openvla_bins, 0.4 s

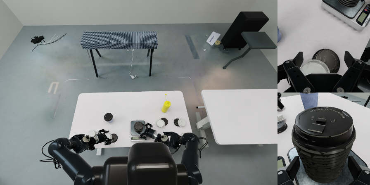R 12 339 1172, -78 -17 60, 49 -76 43, 87. L -251 391 1140, 60 6 80, 61 61 -51, 87. Camera 1252, 1 -49 -87

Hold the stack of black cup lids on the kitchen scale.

121 125 130 128 128 128 255 103 135 130 119 122 129 255
